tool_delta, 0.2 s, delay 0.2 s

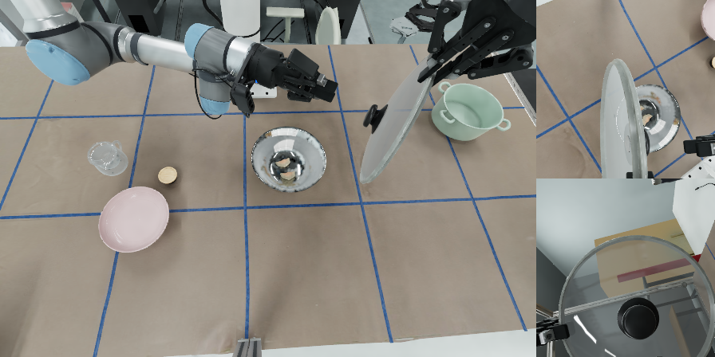R 134 373 362, 89 -2 -46, 13 97 20, 30. L 247 260 287, -21 97 11, -87 -24 44, 13. Camera 807, 3 91 41, 100 -3 0

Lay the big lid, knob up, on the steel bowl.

R501500505500500500510 L500500500500500500487
